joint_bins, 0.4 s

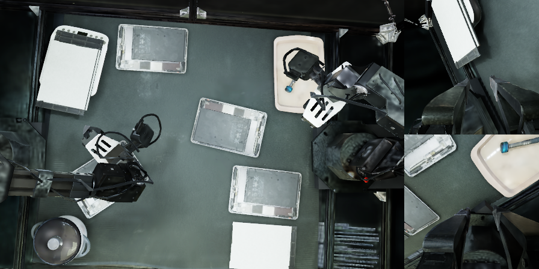R joints -41 -29 42 1 76 0, 125 -319 164, 0 -1 -100, 76 -65 0, 26. L joints -10 22 23 30 94 -64, 63 232 87, 61 57 -55, -42 -36 -83, 25. Camera 6 -12 840, 7 -6 -100, 0 -100 6

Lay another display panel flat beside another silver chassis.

128 128 128 128 128 128 113 139 124 135 128 127 124 105
